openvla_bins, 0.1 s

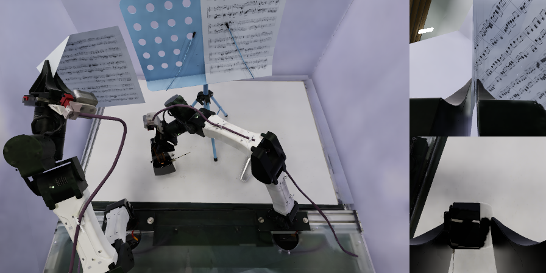R -183 35 868, -84 44 32, -23 -82 52, 46. L -335 -149 482, 11 -99 0, 54 6 84, 2. Camera 957, 0 -51 -86

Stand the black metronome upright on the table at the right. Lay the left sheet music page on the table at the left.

128 128 128 128 128 128 0 128 128 128 129 128 128 0
